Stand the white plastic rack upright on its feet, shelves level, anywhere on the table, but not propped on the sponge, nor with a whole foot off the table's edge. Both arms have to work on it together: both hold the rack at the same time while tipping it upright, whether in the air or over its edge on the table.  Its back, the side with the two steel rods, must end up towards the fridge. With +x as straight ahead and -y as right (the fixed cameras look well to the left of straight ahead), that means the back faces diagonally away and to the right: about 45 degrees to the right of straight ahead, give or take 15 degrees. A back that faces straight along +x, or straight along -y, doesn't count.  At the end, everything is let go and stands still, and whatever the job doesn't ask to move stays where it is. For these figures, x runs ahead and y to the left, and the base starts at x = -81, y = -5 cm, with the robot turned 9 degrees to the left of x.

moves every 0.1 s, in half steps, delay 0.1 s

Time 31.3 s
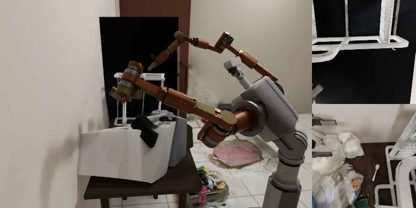C520 R488575634425566494499508600084e617543673 L459606612499515599400496500084e477546474

B517492499
B517492498
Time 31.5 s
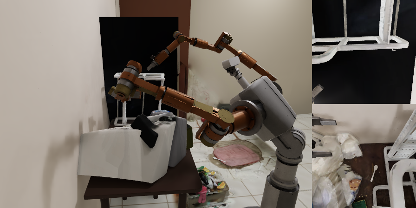C520 R487575637425566495499508600084e616543676 L458606615500515599400496500084e475546477

B517493498
B517493498
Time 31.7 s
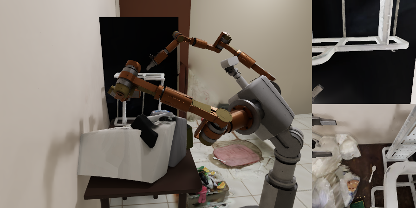C520 R486575639425566495500508600084e615543678 L457606617500515599400496500084e474546479

B517493498
B517492499
